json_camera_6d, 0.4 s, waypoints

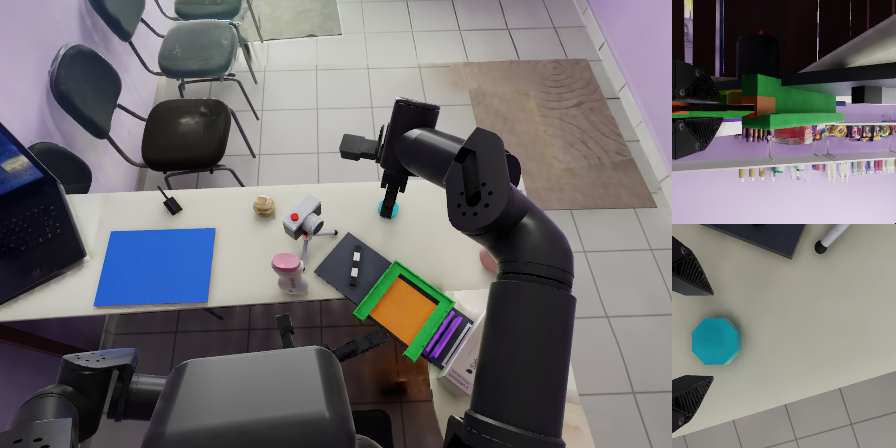R 132 -53 995, 0 45 89, 28 -86 43, 72. L 97 244 871, 92 -35 17, 0 -45 -89, 13. Camera 919, 0 -45 -89
{"right": {"position": [0.132, -0.053, 0.995], "rotation": [-0.961, -0.245, 0.127, 0.276, -0.858, 0.433], "gripper": 0.072}, "left": {"position": [0.097, 0.244, 0.871], "rotation": [-0.391, -0.821, 0.416, -0.002, -0.451, -0.893], "gripper": 0.013}}

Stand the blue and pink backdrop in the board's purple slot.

{"right": {"position": [0.132, -0.053, 0.995], "rotation": [-0.962, -0.242, 0.125, 0.272, -0.857, 0.437], "gripper": 0.072}, "left": {"position": [0.091, 0.250, 0.870], "rotation": [-0.394, -0.819, 0.417, -0.001, -0.453, -0.891], "gripper": 0.014}}
